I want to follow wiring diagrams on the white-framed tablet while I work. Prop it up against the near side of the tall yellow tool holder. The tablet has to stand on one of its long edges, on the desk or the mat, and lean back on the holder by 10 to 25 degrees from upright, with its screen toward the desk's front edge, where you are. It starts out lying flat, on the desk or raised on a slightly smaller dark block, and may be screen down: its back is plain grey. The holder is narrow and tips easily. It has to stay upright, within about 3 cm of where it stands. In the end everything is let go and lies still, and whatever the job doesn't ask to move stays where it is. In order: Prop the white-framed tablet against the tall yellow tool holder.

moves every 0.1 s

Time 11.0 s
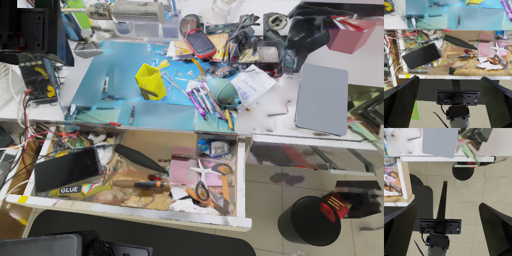C563 R576567300505587549599500489087 L439566314505588548599500490087

R496514503501495491460
R491528505501489482460
R487538508503484473468
R492533513508482466491
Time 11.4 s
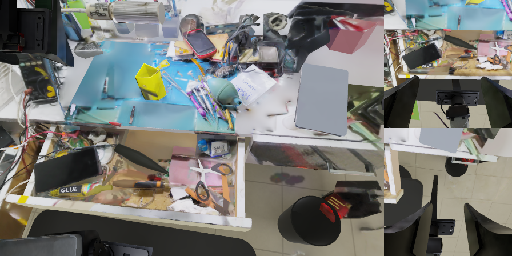C563 R570580299510589544599487503042 L439566314505588548599500490087

R497529519513482463495
R500529523514482462500
R500528525514482461500
R499527526515483461500
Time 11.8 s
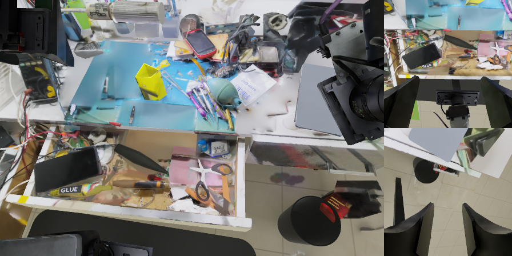C563 R564597301527581551585455526040 L439566314505588548599500490087

R498524526516483462500
R497522526516483463500
R496516526516484465500
R495513526516484468500
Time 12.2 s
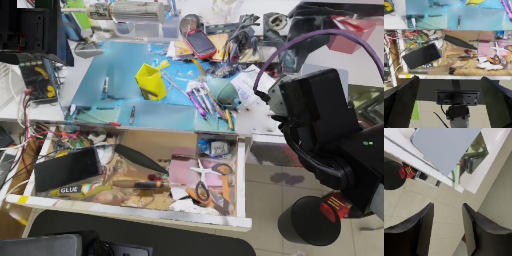C563 R561612304539567564557428540040 L439566314505588548599500490087

R494511525515486471500
R494512522513487473500
R492508521513489475500
R492505520513490478500
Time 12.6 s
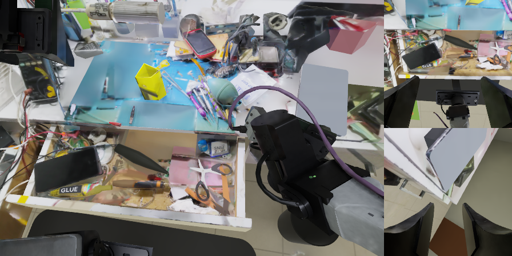C563 R558623307543553573528415545040 L439566314505588548599500490087

R492502518512491481500
R493499516512492484500
R494492513511495489500
R496487510510498494500
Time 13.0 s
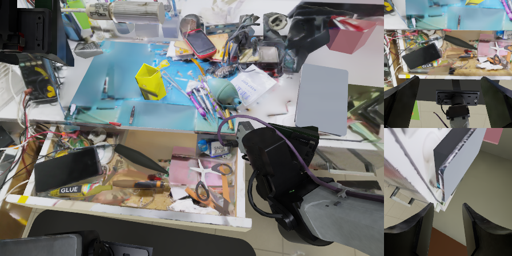C563 R556627310543543579511410543040 L439566314505588548599500490087

R498483507509500498500
R500487504507501498500
R501491501505502498500
R501492500504502498500
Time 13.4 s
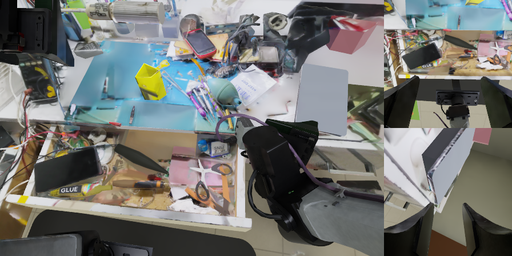C563 R555625311543539582510408538040 L439566314505588548599500490087

R501495499
R502498499
hold
hold
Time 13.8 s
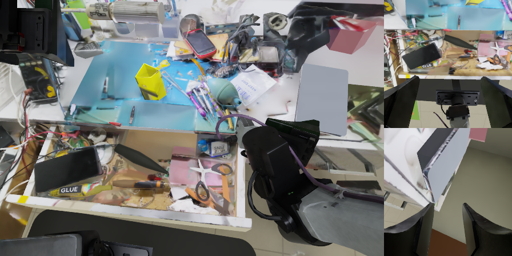C563 R555623311544536582509407536040 L439566314505588548599500490087

hold
hold
R502508501501500500494
R505516501503500499494
R507521502505500498500
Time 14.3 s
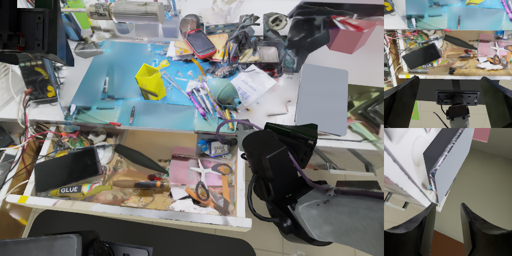C563 R556628310544536582507407537035 L439566314505588548599500490087

R507518504508499499500
R508509512511500501500
R508504517513500503500
R504497517512500503500
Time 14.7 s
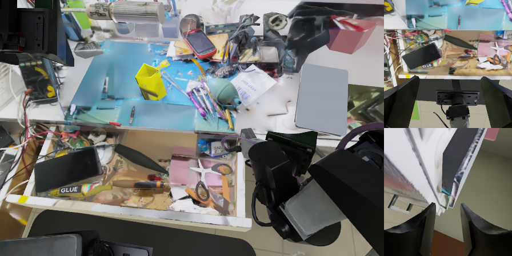C563 R560635311547532582504406534035 L439566314505588548599500490087

R501494519510498504500
R499492521507498504500
R500495522505498503500
R498498520503497503500
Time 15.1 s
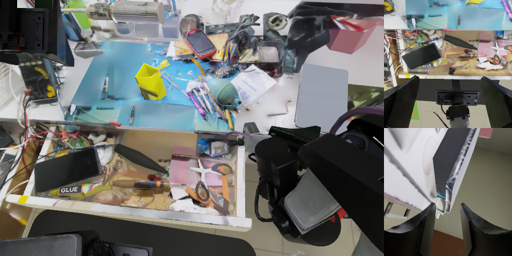C563 R561634314547528584505404529035 L439566314505588548599500490087

R496500519502497503500
R497500518502497503500
R497500519502497503500
R498501519501497502500
